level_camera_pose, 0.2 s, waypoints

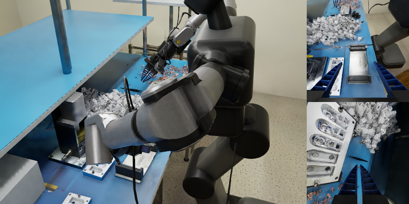R -55 685 1309, -62 76 -20, -77 -64 -1, 8. L -70 643 732, 27 67 69, 93 0 -37, 102. Camera 755, 0 54 84, 100 0 0
R486671577438576480423436499008 L483661433527567569593500463102

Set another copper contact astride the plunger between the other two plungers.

R488670574425563478434428520002
